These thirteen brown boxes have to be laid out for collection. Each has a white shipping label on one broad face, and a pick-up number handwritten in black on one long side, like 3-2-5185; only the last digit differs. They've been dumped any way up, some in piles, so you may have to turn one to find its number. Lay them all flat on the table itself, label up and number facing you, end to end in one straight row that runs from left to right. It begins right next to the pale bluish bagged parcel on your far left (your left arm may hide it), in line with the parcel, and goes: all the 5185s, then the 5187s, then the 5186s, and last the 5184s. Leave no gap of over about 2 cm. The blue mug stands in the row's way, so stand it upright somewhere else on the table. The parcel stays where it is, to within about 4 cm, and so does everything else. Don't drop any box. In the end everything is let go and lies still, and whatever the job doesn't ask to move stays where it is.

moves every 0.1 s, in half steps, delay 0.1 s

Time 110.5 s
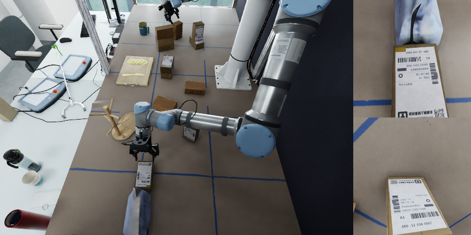C556 R503718662549584478565481573088 L459735336498588452400500505087

R513522491480518522500
R511524487480516522500
R511524485482514520500
R511524485485512516500
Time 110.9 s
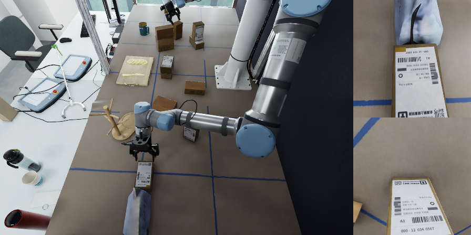C556 R504720661541586470571491570088 L459735336498588452400500505087

R510526483487510513500
R511520485491508509500
R511520489494504505500
R511518491
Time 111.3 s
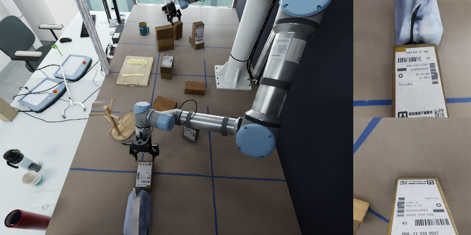C556 R505723659534587463574499567088 L459735336498588452400500505087

R507514493
R506510495
R504506498500500500460
R504502500500500500460
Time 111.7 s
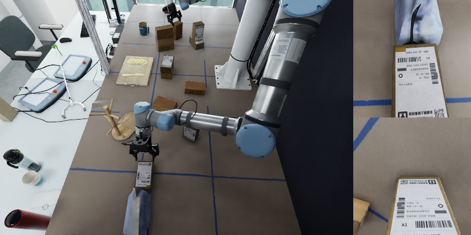C556 R505724658533587463574500567088 L459735336498588452400500505087

R504500500500500500460
R504496500
R504484500500500500460
R504472500500500500460
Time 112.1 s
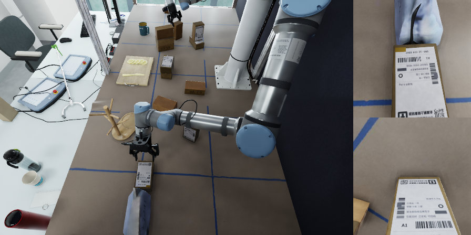C556 R506724658533587463574500567084 L459735336498588452400500505087

R502462500500500500460
R502456500
R502462500
R500472498
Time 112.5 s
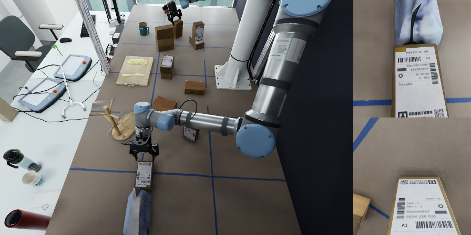C556 R506720659533587463575500567084 L459735336498588452400500505087

R500482498
R500490498
R500494498
R500496498
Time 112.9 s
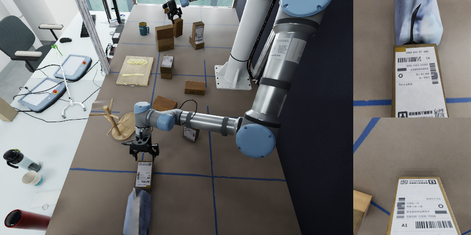C556 R506718659533587463575500567084 L459735336498588452400500505087

hold
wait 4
R499500508506502499490
R495498533520508498490
R493494567542516498490
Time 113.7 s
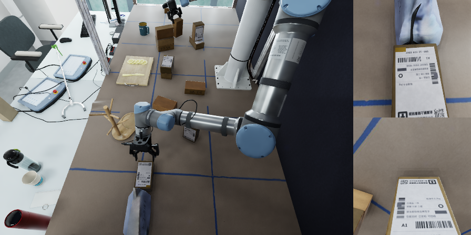C556 R506717659533587463575500567084 L459735336498588452400500505087

R491482607564524498490
R492464641582530498490
R497444665592534499490
R501426673595534501490
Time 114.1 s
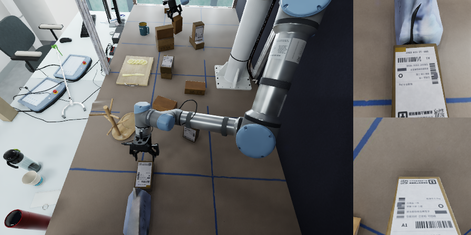C556 R505716670532593481580484558084 L459735336498588452400500505087

R506420660587532501490
R507428628568524501490
R507448586546516501490
R505466550526510501490
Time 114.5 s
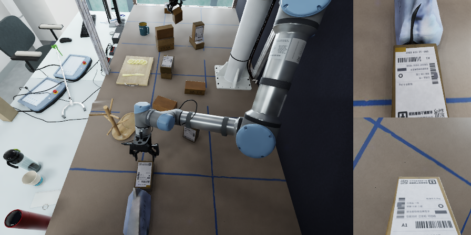C556 R505706690531594514587466537084 L459735336498588452400500505087

R503482526514506501490
R501490512506502499490
R501496506
R500498504
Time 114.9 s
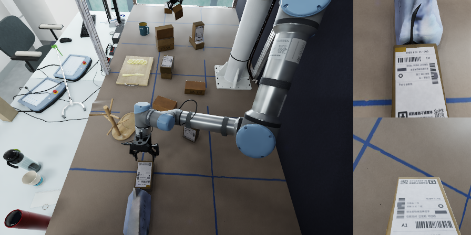C556 R505704693531593518587464533084 L459735336498588452400500505087

hold
hold
R497508508504502502490
R487526531514506503490
R473554567533510505490
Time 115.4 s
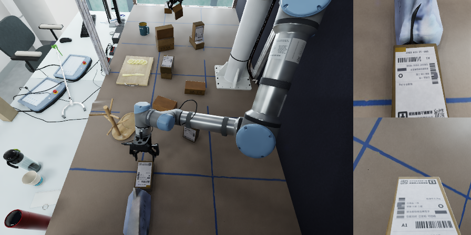C556 R505704694531593519588464532084 L459735336498588452400500505087

R456584607551516507490
R440608645570520513490
R425626672583522524490
R415632689592520533490
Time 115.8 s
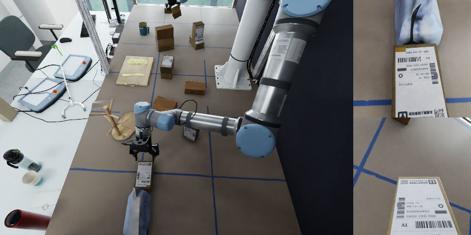C556 R499714708530587538591461517084 L459735336498588452400500505087

R409630694595516543490
R406620686594512551490
R411606670588506555490
R418588645576502557490
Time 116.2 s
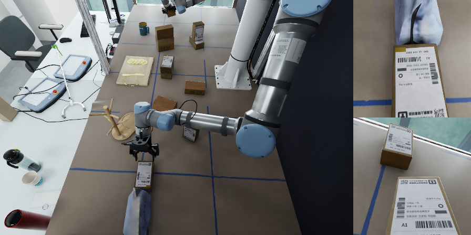C556 R490728729522573565596472499084 L459735336498588452400500505087

R433570613562498552490
R450550581544496542490
R469532549529496527490
R483520528516498517490
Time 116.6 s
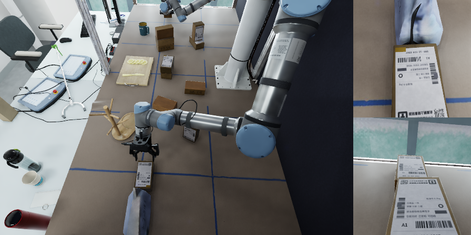C556 R481737745507554584600496494084 L459735336498588452400500505087

R491512513509498509490
R496508504
R498504500
R500504500
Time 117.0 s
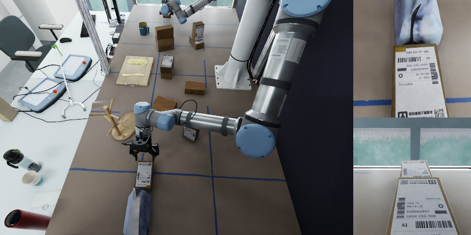C556 R479738746504551586600500495084 L459735336498588452400500505087

hold
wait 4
R502512500
R500524500
R500530500
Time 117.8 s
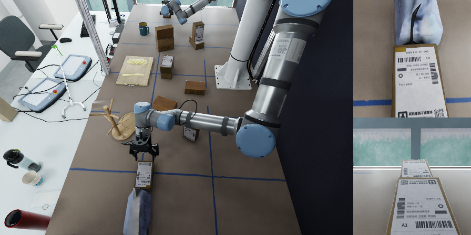C556 R480739746504551586600500495084 L459735336498588452400500505087

R498534498
R498534498
R498530498
R498526498
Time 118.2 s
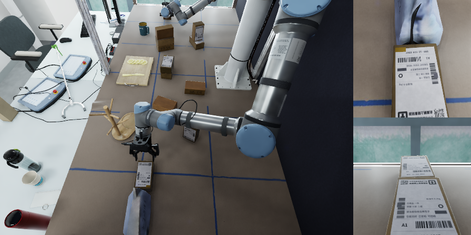C556 R480744747504551586600500495084 L459735336498588452400500505087

R498518498
R498512498
R498506496500500500514
R498502496
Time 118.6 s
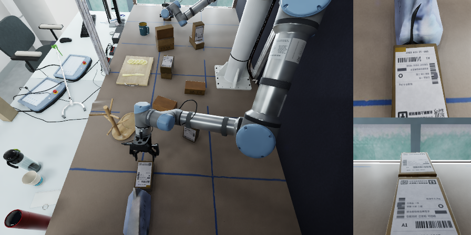C556 R480746747504551586600500495084 L459735336498588452400500505087

R500500496
R500498496
R499492486
R498484478
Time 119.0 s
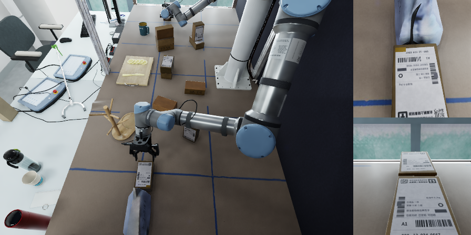C556 R480746746504551586600500495088 L459735336498588452400500505087

R499480468
R498476464
R498474462
R500474460
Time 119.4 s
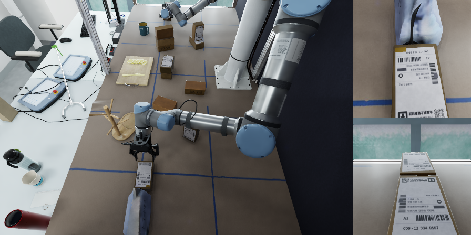C556 R479744742504551586600500495088 L459735336498588452400500505087

R500474462
R501470468
R501464474
R500458478
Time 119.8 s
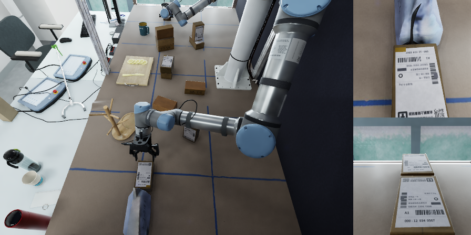C556 R479741738504551586600500495088 L459735336498588452400500505087

R501466486
R501474492
R500482498
R500490502
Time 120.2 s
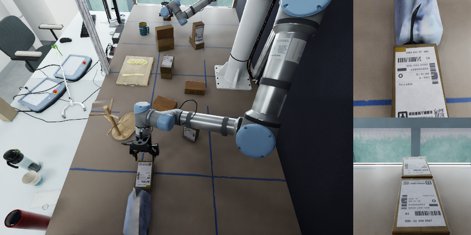C556 R479737735504551586600500495088 L459735336498588452400500505087

R500492504
R500494504
R500496504
R500498504
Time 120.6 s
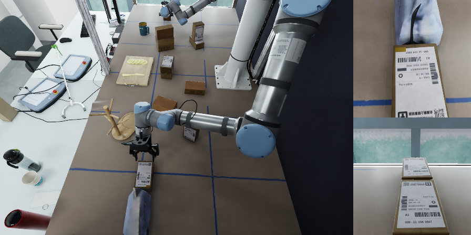C556 R479736735504551586600500495088 L459735336498588452400500505087

hold
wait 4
R501498488498500498500
R500486460496500496500
R501468413493498493500
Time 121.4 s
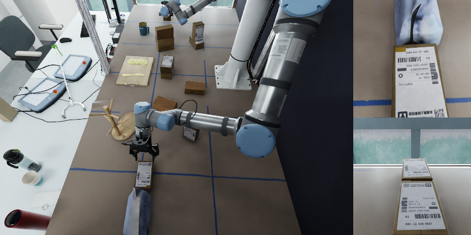C556 R479736735504551586600500495088 L459735336498588452400500505087

R504444361489496491500
R515420312487492487500
R534396274484492483500
R532414314487492487500
